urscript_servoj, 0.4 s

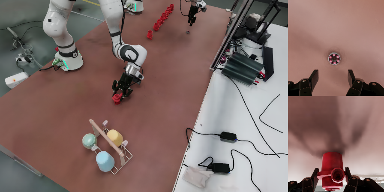R joints 35 33 -31 -128 -45 133 -38, 479 -652 42, -10 -74 -67, 99 -13 0, 57. L joints -18 32 7 -105 -7 136 -38, 641 410 100, 1 -1 -100, 53 -85 1, 58. Camera 853 -1126 859, -22 56 -80, 89 44 6
servoj([0.6030, 0.5831, -0.5380, -2.2315, -0.7821, 2.3180, -0.6588]) # right
rq_move(85) # right
servoj([-0.3181, 0.5555, 0.1158, -1.8287, -0.1148, 2.3766, -0.6711]) # left
rq_move(81) # left

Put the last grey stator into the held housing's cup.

servoj([0.6008, 0.5761, -0.5353, -2.2371, -0.7783, 2.3195, -0.6655]) # right
rq_move(204) # right
servoj([-0.3109, 0.5967, 0.1147, -1.7878, -0.1159, 2.3690, -0.6571]) # left
